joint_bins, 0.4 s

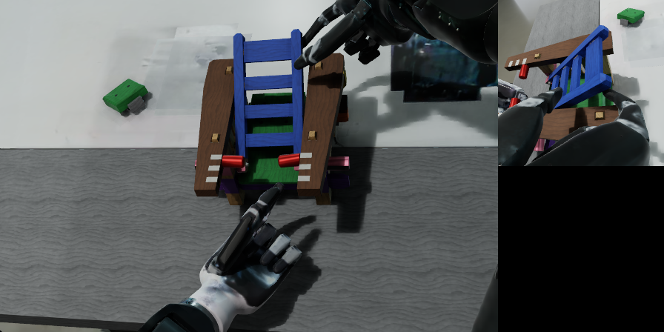R joints -82 -34 85 35 65 21 17, 566 -39 163, -25 79 -56, 95 8 -31, 43, tips 2 83 174, 5 148 186, -7 91 119, -28 92 121, -46 95 119. L joints -8 2 -40 -13 -64 -4 47, 401 -21 109, 68 -41 61, 67 4 -74, 26, tips 14 104 164, 16 155 170, 22 103 108, 41 105 108, 58 110 105. Camera -27 -184 720, 58 25 -77, 16 -97 -19

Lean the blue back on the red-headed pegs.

115 158 168 191 138 118 167 109 128 128 128 128 128 128 128 128 128 128 128 128 128 128 128 128 128 128 128 128 128 128 82 128 128 128 128 128 128 128 128 128 128 128 128 128 128 128
